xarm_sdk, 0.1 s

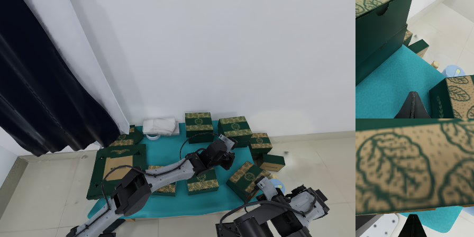R 112 -397 51, 41 26 -87, 52 -86 -1, 0. L 299 -323 97, 36 -80 -49, -80 -53 29, 0. Camera -46 -63 833, 62 -2 -78, -7 -100 -3
right.set_servo_cartesian([111.6, -397.2, 50.8, -179.2, -29.0, 30.8])
right.set_gripper_position(0)
left.set_servo_cartesian([299.1, -322.9, 97.4, 149.6, -55.6, -30.6])
left.set_gripper_position(0)

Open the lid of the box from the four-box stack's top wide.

right.set_servo_cartesian([119.9, -388.6, 46.7, -178.4, -28.0, 29.8])
left.set_servo_cartesian([299.2, -322.9, 94.6, 150.1, -55.1, -31.4])
